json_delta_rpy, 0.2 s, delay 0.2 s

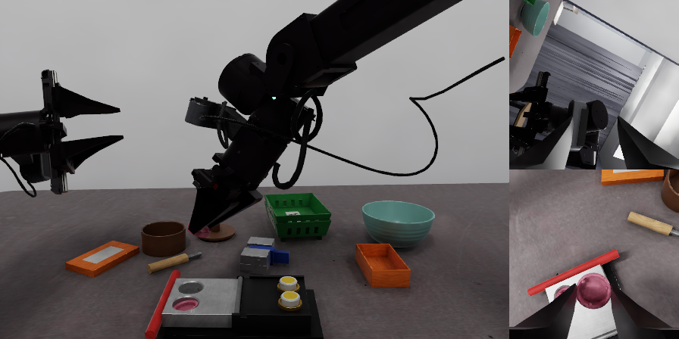R 309 32 109, 11 56 -82, 86 -46 -20, 29. L 394 156 226, 19 -98 7, 44 15 88, 38. Camera -224 4 307, 97 -7 -23, -7 -100 0

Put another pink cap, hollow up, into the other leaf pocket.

{"right": {"position": {"x": -3.5, "y": 4.5, "z": -12.3}, "rotation": {"roll": -5.7, "pitch": 0.6, "yaw": -0.1}, "grip": 0.30}, "left": {"grip": 0.43}}
